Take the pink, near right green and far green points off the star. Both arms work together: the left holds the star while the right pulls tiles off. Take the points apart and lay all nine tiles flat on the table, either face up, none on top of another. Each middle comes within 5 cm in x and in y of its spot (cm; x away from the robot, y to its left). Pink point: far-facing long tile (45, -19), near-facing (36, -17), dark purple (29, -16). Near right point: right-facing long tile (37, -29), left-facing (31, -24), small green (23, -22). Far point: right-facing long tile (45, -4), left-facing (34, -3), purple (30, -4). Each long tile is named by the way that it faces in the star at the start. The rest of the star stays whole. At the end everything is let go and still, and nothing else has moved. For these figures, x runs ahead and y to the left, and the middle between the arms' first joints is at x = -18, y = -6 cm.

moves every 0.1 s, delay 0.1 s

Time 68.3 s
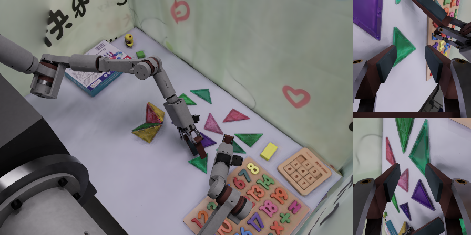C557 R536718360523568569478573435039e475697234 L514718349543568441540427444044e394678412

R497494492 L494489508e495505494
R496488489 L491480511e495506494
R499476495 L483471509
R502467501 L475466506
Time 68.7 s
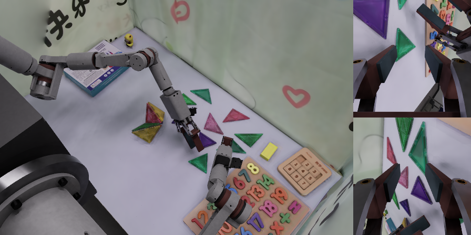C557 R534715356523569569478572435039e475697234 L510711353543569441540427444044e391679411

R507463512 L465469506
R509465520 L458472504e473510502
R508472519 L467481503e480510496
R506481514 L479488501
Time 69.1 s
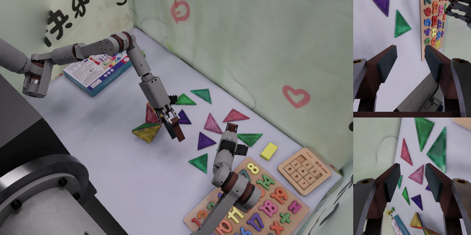C557 R537701361523569569478572435039e481697245 L495698355543569441540427444044e383681415

R503491507 L491495500
R501497502
hold
hold
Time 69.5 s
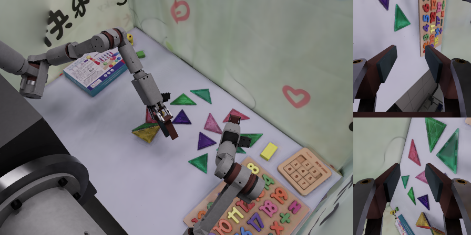C557 R538697364523568569479573435039e484697250 L491696355543568441539427444044e380682415

hold
hold
hold
hold
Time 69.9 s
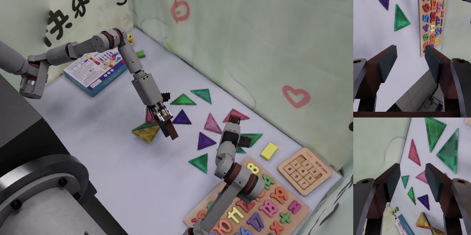C557 R538697364523568569479573435039e484697250 L491696355543568441539427444044e380682415

hold
hold
hold
hold
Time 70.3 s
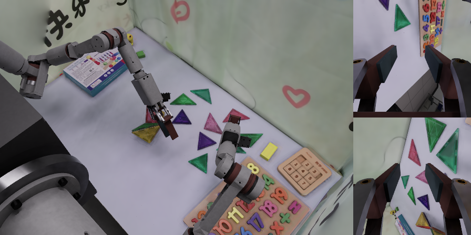C557 R538697364523568569479573435039e484697250 L491696355543568441539427444044e380682415

hold
hold
hold
hold
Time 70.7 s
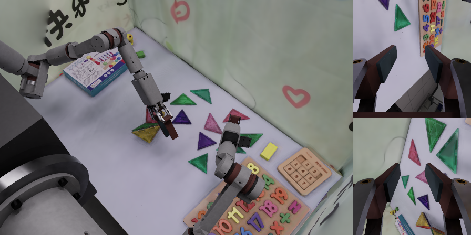C557 R538697364523568569479573435039e484697250 L491696355543568441539427444044e380682415

done
